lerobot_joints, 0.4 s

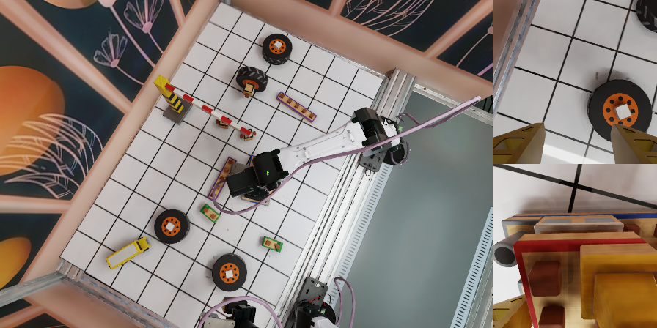R joints 46 129 114 -73 0 32, 308 16 80, 2 1 -100, 24 -97 -1, 63. L joints 17 55 51 -52 0 0, 238 378 183, 54 17 -83, 29 -96 -1, 43. Camera 302 123 924, 8 -16 -98, -89 -46 0
{"right_j1.pos": 45.7, "right_j2.pos": 128.8, "right_j3.pos": 113.7, "right_j4.pos": -73.0, "right_j5.pos": 0.5, "right_j6.pos": 32.0, "right_grip.pos": 68, "left_j1.pos": 17.0, "left_j2.pos": 54.6, "left_j3.pos": 50.8, "left_j4.pos": -52.0, "left_j5.pos": 0.3, "left_j6.pos": 0.4, "left_grip.pos": 46}

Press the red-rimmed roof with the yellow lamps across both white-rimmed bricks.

{"right_j1.pos": 45.7, "right_j2.pos": 131.0, "right_j3.pos": 113.0, "right_j4.pos": -72.8, "right_j5.pos": 0.3, "right_j6.pos": 32.0, "right_grip.pos": 54, "left_j1.pos": 17.0, "left_j2.pos": 54.6, "left_j3.pos": 50.8, "left_j4.pos": -52.0, "left_j5.pos": 0.3, "left_j6.pos": 0.4, "left_grip.pos": 47}
